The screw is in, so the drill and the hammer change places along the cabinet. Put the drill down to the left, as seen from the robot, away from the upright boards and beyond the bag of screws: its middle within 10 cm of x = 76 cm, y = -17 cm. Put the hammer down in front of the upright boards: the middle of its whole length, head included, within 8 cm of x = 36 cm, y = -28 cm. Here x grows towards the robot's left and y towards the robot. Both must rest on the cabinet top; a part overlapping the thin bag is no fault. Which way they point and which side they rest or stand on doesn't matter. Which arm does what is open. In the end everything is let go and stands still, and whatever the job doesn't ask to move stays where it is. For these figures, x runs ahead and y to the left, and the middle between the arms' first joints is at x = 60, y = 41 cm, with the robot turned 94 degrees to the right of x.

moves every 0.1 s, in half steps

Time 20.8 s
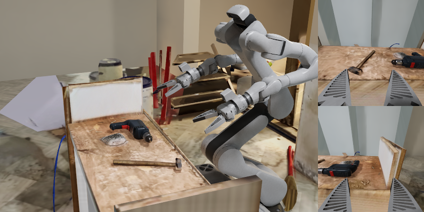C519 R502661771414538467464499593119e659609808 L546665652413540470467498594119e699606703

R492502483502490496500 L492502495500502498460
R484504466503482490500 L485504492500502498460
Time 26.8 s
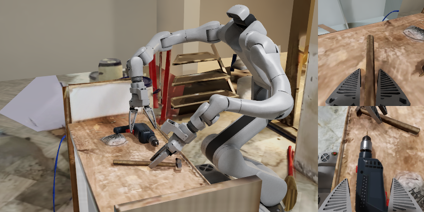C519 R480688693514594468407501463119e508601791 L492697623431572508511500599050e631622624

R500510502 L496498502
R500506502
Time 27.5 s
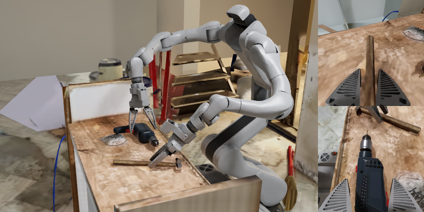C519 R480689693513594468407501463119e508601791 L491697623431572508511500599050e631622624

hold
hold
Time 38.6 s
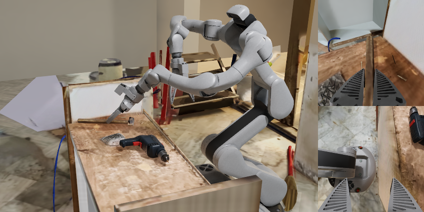C519 R532667742513594469407501464118e531584845 L431687723431572507511500599026e555612665

R505498509 L481522528
R503498506 L488522519
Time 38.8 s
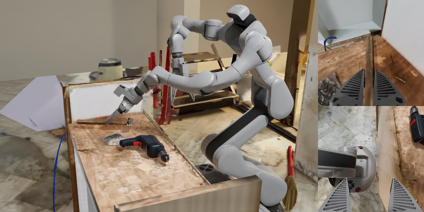C519 R533667743513594469407501464118e532584846 L430690726431572508511500599026e553611669

R502498504 L491522511
R502498504 L493516509
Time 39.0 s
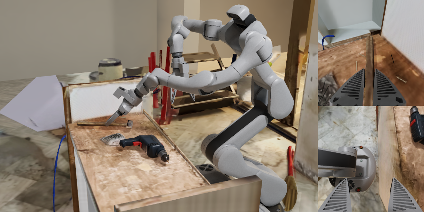C519 R533667743513594469407501464118e533584847 L429693726431572508511500599026e553611670

L495506506
L496504504
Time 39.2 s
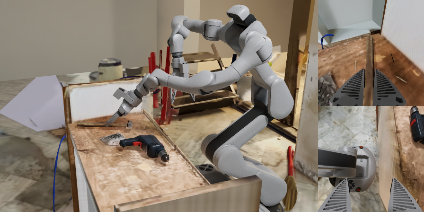C519 R533667744513594469407501464118e533584847 L429694727431572508511500599026e553611671

L496508504
R500498502 L498508504
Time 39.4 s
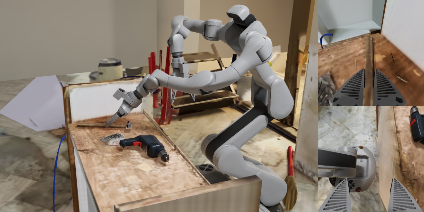C519 R533667744513594469407501464118e533584847 L429695727431572508511500599026e553611671

Re509492505 L498508504
R502500502 L498508504
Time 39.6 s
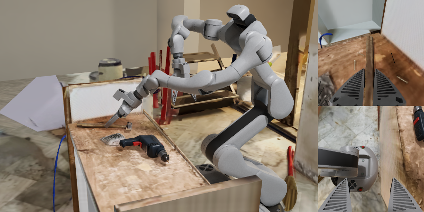C519 R535668744514594469407502463118e534584847 L428696727431572508511500599026e553611672

R487492494 L498510502
R494496499 L498508504
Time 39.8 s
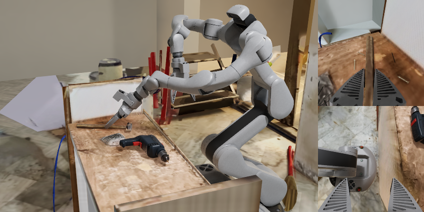C519 R534667744513594469407501464118e534583848 L428696727431572508511500599026e553611672

R498498500 L500504504
hold
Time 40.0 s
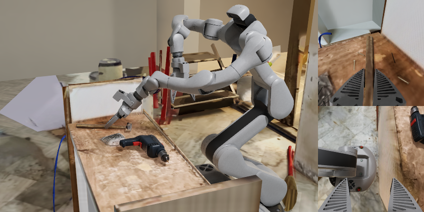C519 R534667744513594469407501464118e534583848 L428697727431572508511500599026e553611673

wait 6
L502502500500500498527
L502502500500500498527
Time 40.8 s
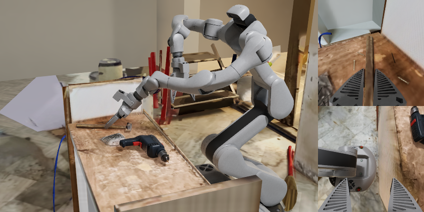C519 R533667744513594469407501464118e534583848 L428697727431572508511500599028e553611673

L502502502500500500523
hold
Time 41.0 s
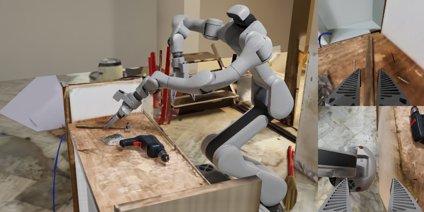C519 R533667744513594469407501464118e534583848 L428697728431572508511500599051e553611673

hold
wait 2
L506478497
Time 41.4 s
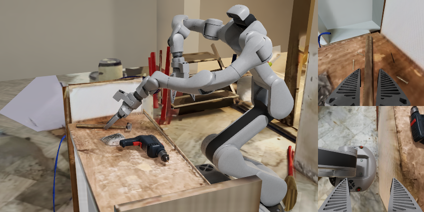C519 R533667744513594469407501464118e534583848 L428697728431572508511500599051e553611673

L508456497
L519436494
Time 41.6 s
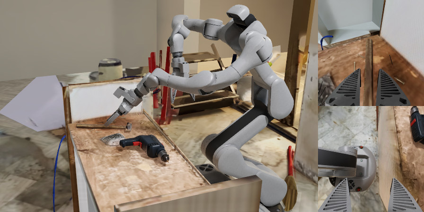C519 R533667744513594469407501464118e534583848 L429692728430571508511500599051e553612671

L529422493
L539424492
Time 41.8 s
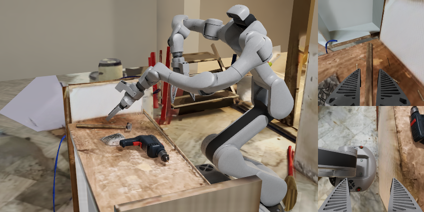C519 R533667744513594469407501464118e534583848 L431684728430571508511500599051e554612667

L547430493
L543446495e521532492
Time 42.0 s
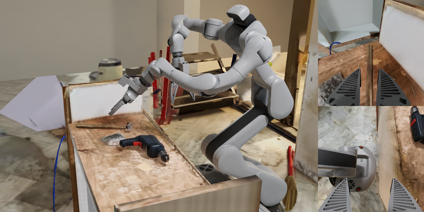C519 R533667744513594469407501464118e534583848 L436674726430571507510500599051e556615664

L535460496e518532502
L526488505
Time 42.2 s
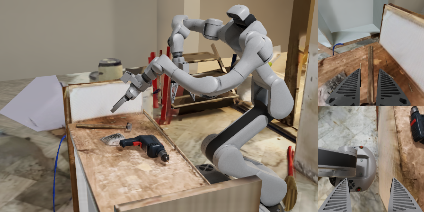C519 R533667744513594469407501464118e534583848 L439671726430571507511500599051e558617664

L511498505
hold
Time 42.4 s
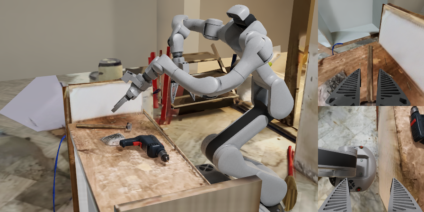C519 R533667744513594469407501464118e534583848 L440671726430571507511500599051e558618664

hold
hold
hold
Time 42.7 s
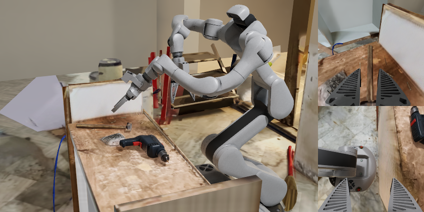C519 R533667744513594469407501464118e534583848 L440671726431572507511500599051e558618664

hold
hold
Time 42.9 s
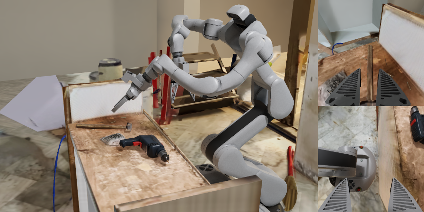C519 R533667744513594469407501464118e534583848 L440671726431572508511500599051e558618664

hold
hold
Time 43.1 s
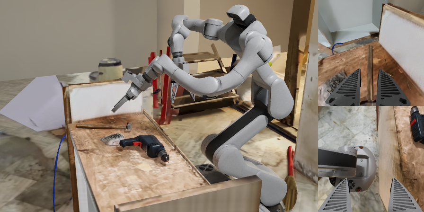C519 R533667744513594469407501464118e534583848 L440671726431572508511500599051e558618664

hold
hold
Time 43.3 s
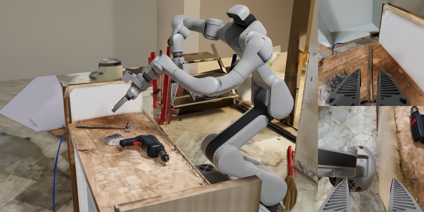C519 R533667744513594469407501464118e534583848 L440671726431572508511500599051e558618664

hold
hold
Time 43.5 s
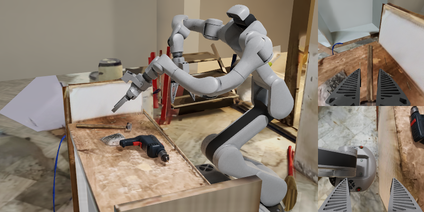C519 R533667744513594469407501464118e534583848 L440671726431572508511500599051e558618664

hold
hold
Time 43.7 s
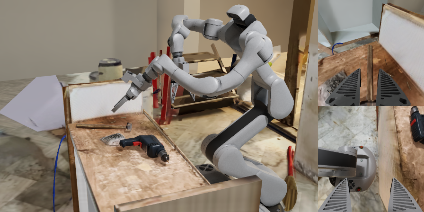C519 R533667744513594469407501464118e534583848 L440671726431572508511500599051e558618664

done
